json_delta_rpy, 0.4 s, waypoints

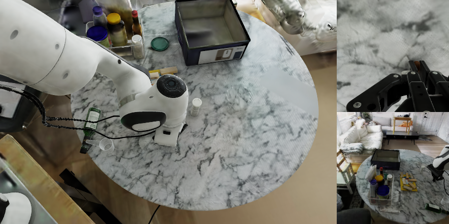R 518 -224 13, -1 -1 -100, 95 -30 -1, 11. Camera 300 -388 774, 35 29 -89, 64 -77 1

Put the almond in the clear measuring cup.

{"arm": {"position": {"x": -25.2, "y": 21.5, "z": 53.5}, "rotation": {"roll": 0.0, "pitch": -0.1, "yaw": 0.0}, "grip": 0.00}}
